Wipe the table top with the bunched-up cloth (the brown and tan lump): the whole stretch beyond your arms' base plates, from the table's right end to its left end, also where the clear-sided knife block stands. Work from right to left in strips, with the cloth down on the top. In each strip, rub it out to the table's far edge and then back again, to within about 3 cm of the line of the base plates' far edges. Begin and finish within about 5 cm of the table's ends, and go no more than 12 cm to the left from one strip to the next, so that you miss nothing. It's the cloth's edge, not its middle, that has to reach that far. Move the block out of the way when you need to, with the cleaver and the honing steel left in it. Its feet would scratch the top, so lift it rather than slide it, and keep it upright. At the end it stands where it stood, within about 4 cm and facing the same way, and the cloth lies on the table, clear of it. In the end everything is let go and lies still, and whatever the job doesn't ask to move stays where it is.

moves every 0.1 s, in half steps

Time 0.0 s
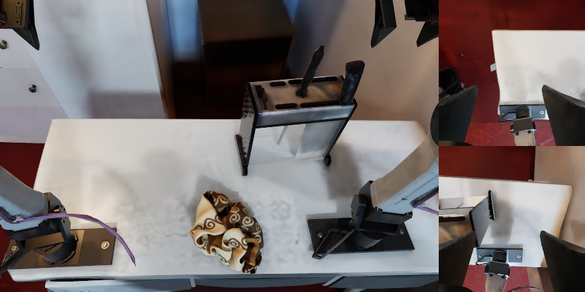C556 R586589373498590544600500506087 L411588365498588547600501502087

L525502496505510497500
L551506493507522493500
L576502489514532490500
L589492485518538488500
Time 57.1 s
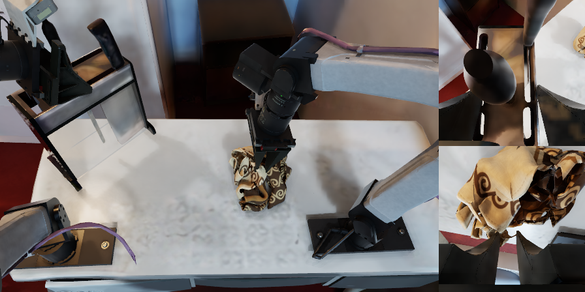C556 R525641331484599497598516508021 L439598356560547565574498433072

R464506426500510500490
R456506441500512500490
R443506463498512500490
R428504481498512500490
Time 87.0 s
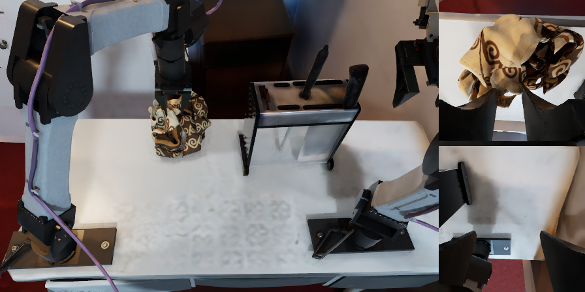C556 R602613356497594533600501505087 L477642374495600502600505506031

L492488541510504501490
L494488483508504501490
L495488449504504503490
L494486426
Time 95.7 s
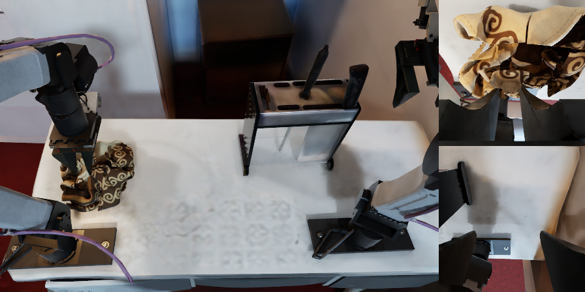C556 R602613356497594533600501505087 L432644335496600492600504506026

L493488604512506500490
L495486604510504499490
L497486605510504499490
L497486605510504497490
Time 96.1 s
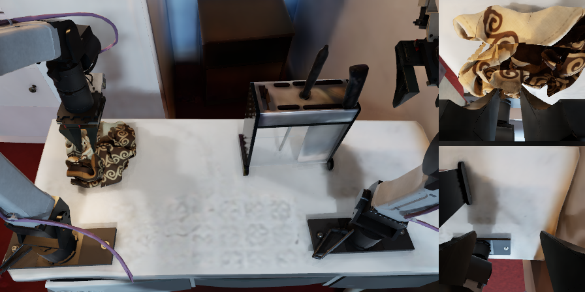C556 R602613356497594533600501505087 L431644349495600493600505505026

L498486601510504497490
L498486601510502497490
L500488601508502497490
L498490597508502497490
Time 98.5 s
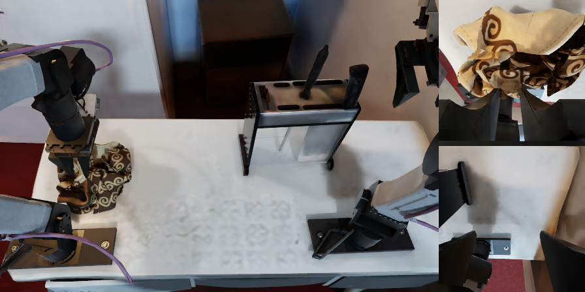C556 R602613356497594533600501505087 L430644330495600497600505503025

L472494425505496497490
L461498432505498497490
L444500456505502497490
L429500476503506496490
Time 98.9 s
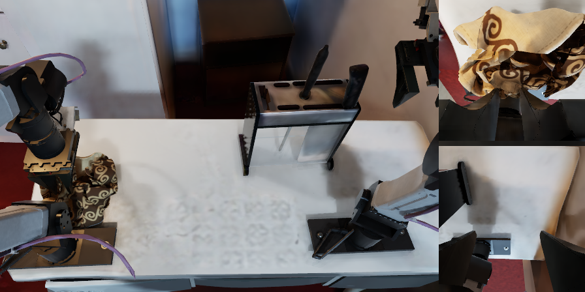C556 R602613356497594533600501505087 L423643322496600500599504511025

L422502479496512497490
L432502506496520497490
L443502532496522497490
L448500549496520499490
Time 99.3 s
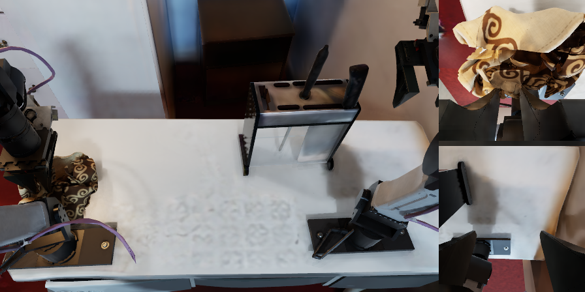C556 R602613356497594533600501505087 L413644323498600497600502510025

L461496571502516502490
L473494587506512503490
L486490597508508503490
L493488602510506501490
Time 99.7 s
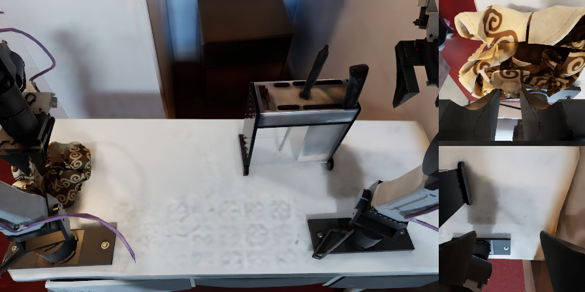C556 R602613356497594533600501505087 L407644334496600492600505504025

L501486607510502497490
L505486608513498496490
L507486606513498496490
L509486606513498496490
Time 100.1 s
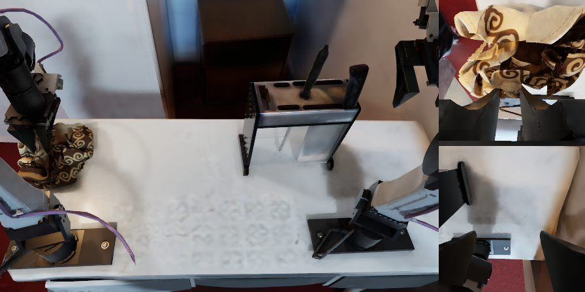C556 R602613356497594533600501505087 L405644348495600493600505503025

L511488607513498496490
L511490605511496495490
L511490605511496495490
L510490598509496495490
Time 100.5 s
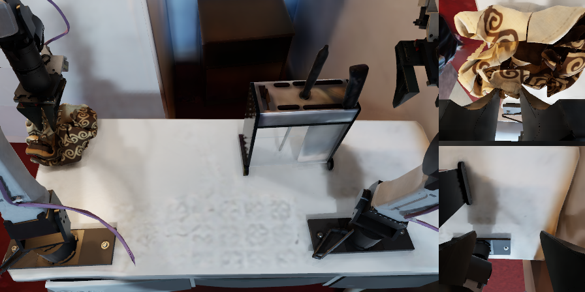C556 R602613356497594533600501505087 L404644363494600494600506502025

L512490572509496495490
L513490561509496495490
L516488557507498495490
L516490559507498495490
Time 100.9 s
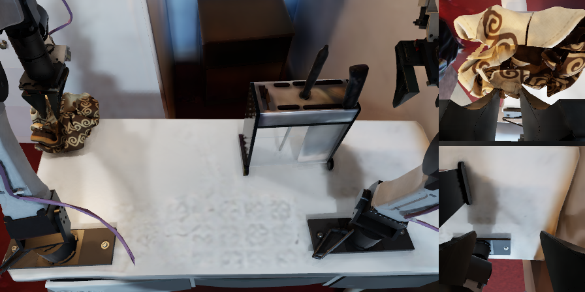C556 R602613356497594533600501505087 L404644372494600494600506503025

L515490553507498495490
L514490546507498495490
L514490540507498493490
L515490537507498493490
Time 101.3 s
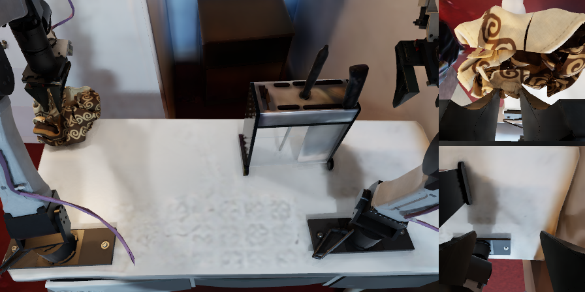C556 R602613356497594533600501505087 L403644376494600495600506503025

L515492535507498495490
L517492535507498495490
L517492535507498493490
L518492531507498493490
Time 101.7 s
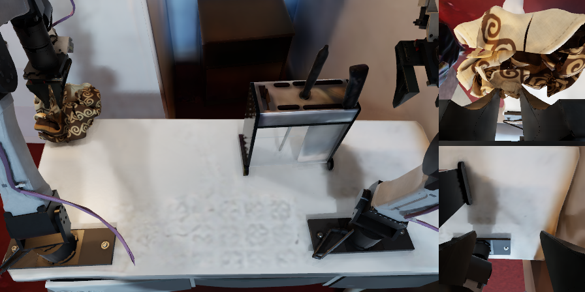C556 R602613356497594533600501505087 L403644379494600495600506503025

L517492525507498493490
L517492521507498495490
L519492519507498493490
L500500500500500500490
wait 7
L512500471503500496490
L522500445505498493490
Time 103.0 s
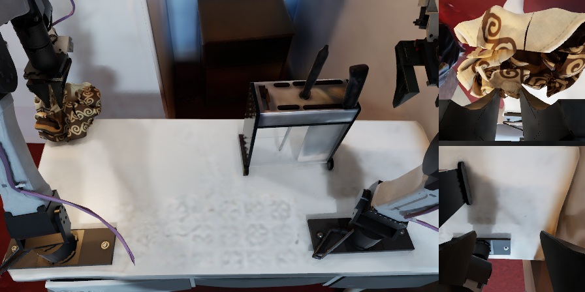C556 R602613356497594533600501505087 L403644379494600497600507504025

L524498435505498493490
L524498417497498492490
L519500410497500493490
L516498401497500495490
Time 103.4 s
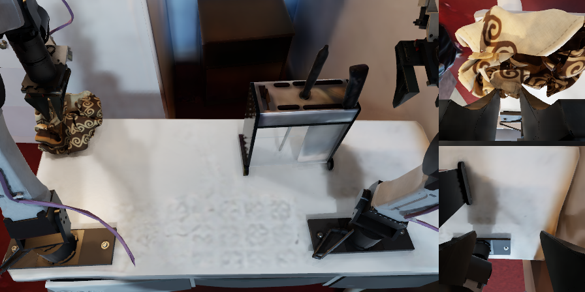C556 R602613356497594533600501505087 L406644368495600499600505504025

L513498399
L506498400
L504498402
L504498402
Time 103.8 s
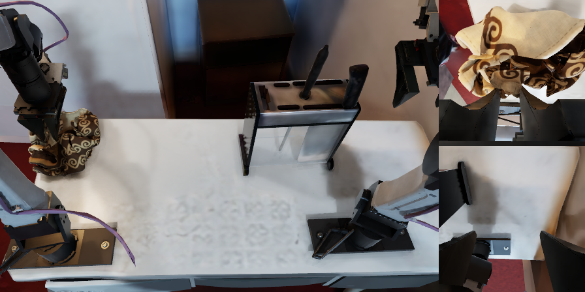C556 R602613356497594533600501505087 L408644353496600498600504505025

L504498402
L504498404
L504500404
L506500406
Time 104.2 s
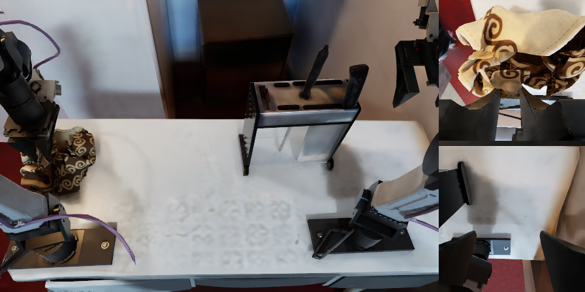C556 R602613356497594533600501505087 L408644339496600499600504505025

L507500410
L506500430
L504502442
L503504448
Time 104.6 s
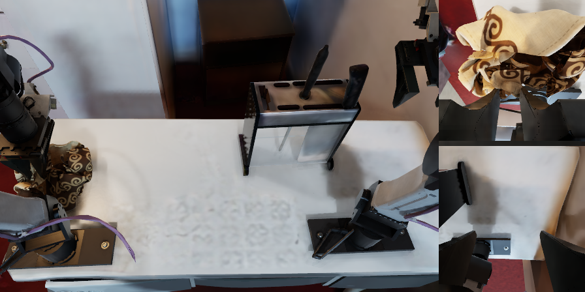C556 R602613356497594533600501505087 L408644330496600500600504505025

L506504446
L505504452
L506504456
L506504460
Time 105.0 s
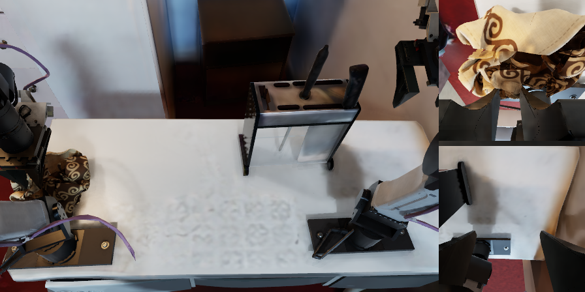C556 R602613356497594533600501505087 L408644325495600500600505505025

L507504463
L507506465
L507506465
L507506467
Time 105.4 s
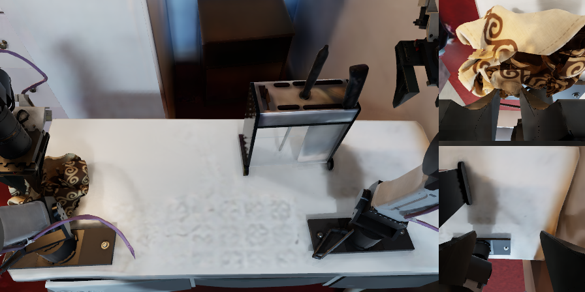C556 R602613356497594533600501505087 L408644322495600501600505505024

L508506471
L508506475
L507506477
L507506477
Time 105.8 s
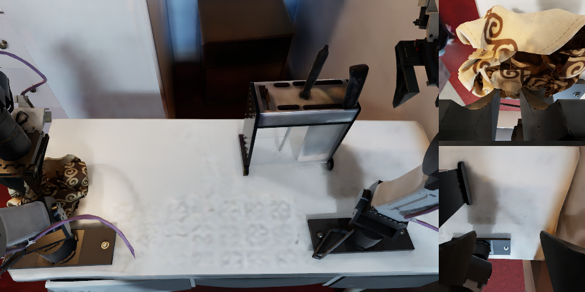C556 R602613356497594533600501505087 L408644321495600501600505504024

L500500500500500500490
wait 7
L517498523
L531498549496500497490
L538496560
L548496574503492494490
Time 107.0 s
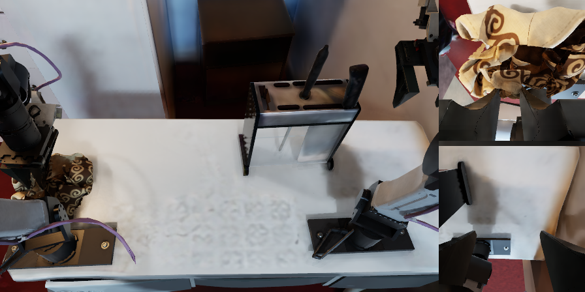C556 R602613356497594533600501505087 L410644326493600494600507500024

L559496583507490493490
L556498577509490491490
L541486554512488490540
L527474534512488490540
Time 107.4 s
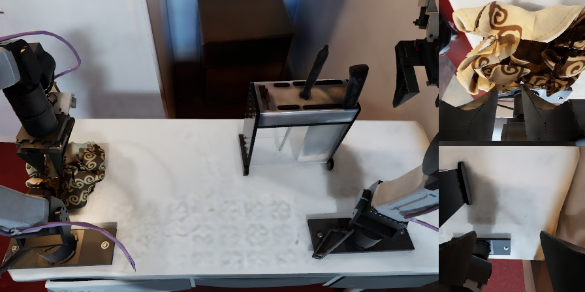C556 R602613356497594533600501505087 L416644333494600493600507501046

L521428533511492492540
L514386532511494495526
L509384548529496494521
L506402559546498490509
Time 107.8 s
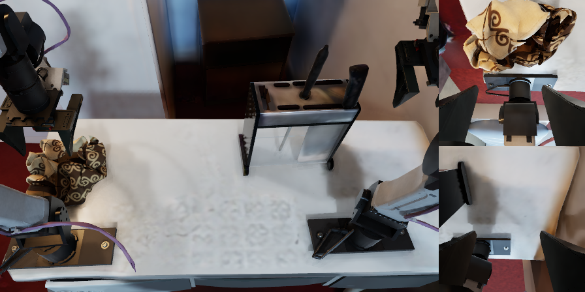C556 R602613356497594533600501505087 L418630338497600499600503503086

L504412557553500485500
L502408557557500484500
L502410553553504483500
L505416551549506485500
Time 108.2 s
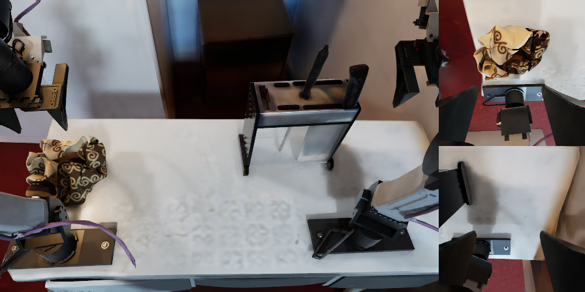C556 R602613356497594533600501505087 L417619345504598521600494506086

L504440539536506489500
L507458523525506494500
L506470513518504499500
L502470512516502500500
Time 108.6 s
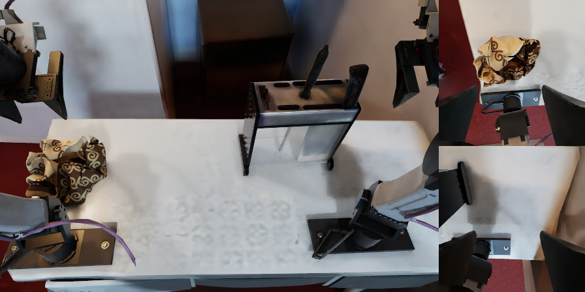C556 R602613356497594533600501505087 L418616348508596528599490504086

L501472510516502500500
L501472510514502500500
L501476508512502502500
L499484506508502501500
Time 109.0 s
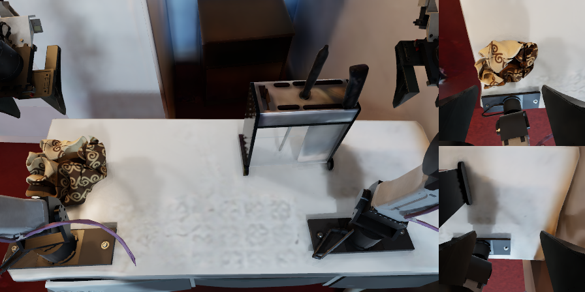C556 R602613356497594533600501505087 L418613349509594533599490503086

L500494502
hold
hold
hold
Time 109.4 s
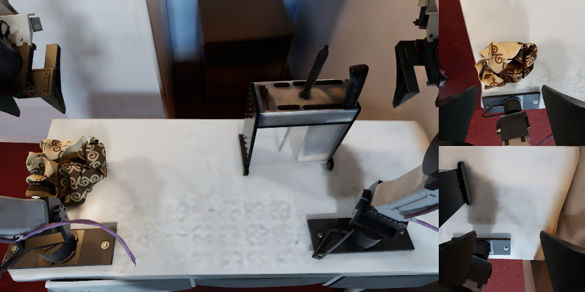C556 R602613356497594533600501505087 L418613349509594534599490502086

hold
hold
hold
hold
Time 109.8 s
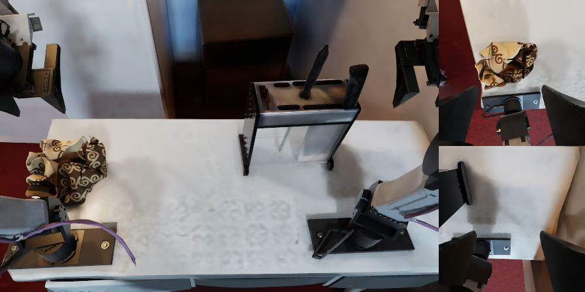C556 R602613356497594533600501505087 L418613349509594534599490502086

hold
hold
hold
hold
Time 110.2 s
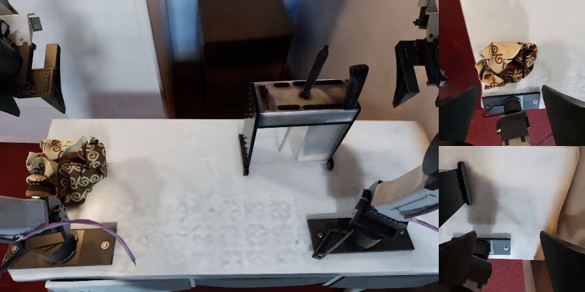C556 R602613356497594533600501505087 L418613349509594534599490502086

hold
hold
hold
hold
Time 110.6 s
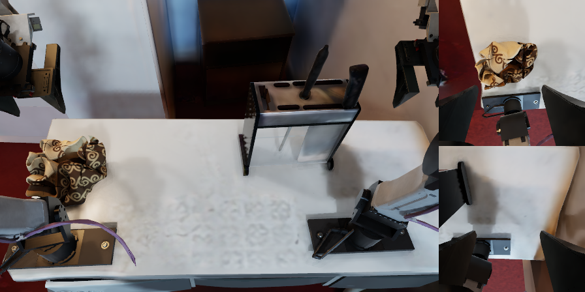C556 R602613356497594533600501505087 L418613349509594534599490502086

done
